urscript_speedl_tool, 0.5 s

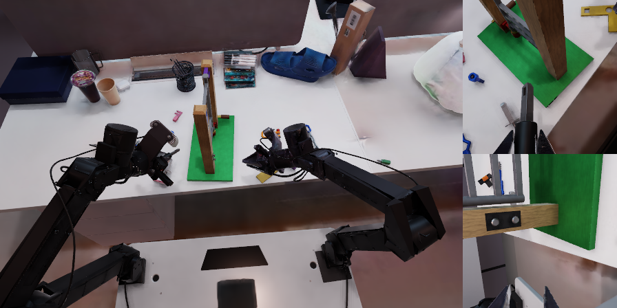R 39 734 418, -83 52 22, 53 85 -3, 21. L -186 617 369, 37 74 57, 72 16 -67, 14. Camera 863, -2 85 52, 100 2 0

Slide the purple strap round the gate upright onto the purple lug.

speedl(in_tool([0.049, 0.203, -0.119, -0.35, 0.35, -1.19]), a=5) # right
rq_move(173) # right
speedl(in_tool([0.202, -0.169, -0.029, -0.25, 0.58, 0.89]), a=5) # left
rq_move(255) # left
